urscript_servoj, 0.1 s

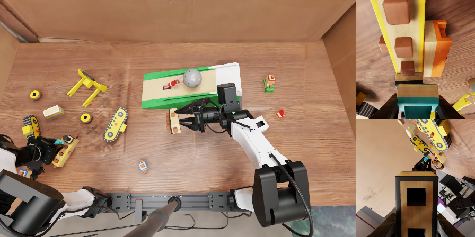R joints 10 89 50 -16 -73 80, 287 -35 189, 2 97 -24, -68 -16 -71, 31. L joints 56 90 54 -48 28 -96, 216 435 78, 45 -19 -88, 46 88 5, 31. Camera 53 -33 850, 33 0 -95, -1 -100 0
servoj([0.1756, 1.5473, 0.8645, -0.2710, -1.2760, 1.4016]) # right
rq_move(164) # right
servoj([0.9803, 1.5645, 0.9368, -0.8461, 0.4821, -1.6819]) # left
rq_move(165) # left

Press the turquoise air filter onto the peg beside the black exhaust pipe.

rq_move(255) # right
servoj([0.9899, 1.5723, 0.8931, -0.8303, 0.5088, -1.7029]) # left
rq_move(255) # left
